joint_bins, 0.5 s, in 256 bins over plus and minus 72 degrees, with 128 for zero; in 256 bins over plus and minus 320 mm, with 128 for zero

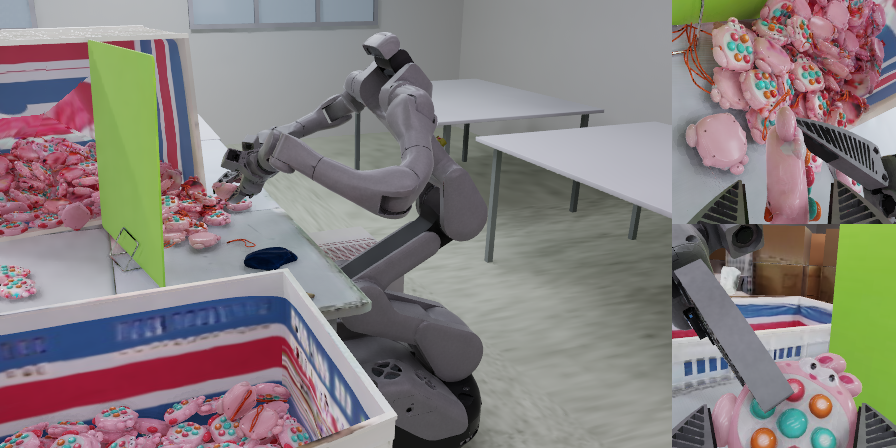R joints -89 -68 15 -130 52 -1 26, 443 -75 194, 53 82 -20, 85 -53 6, 97. L joints 16 57 32 -121 -139 52 33, 442 -55 204, 20 -82 -54, -41 -57 71, 57. Base. Camera 793 1739 760, -33 -88 -34, -94 35 0

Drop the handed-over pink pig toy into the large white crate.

128 128 128 127 128 127 128 118 127 127 129 128 128 127 129 0 128 128 128
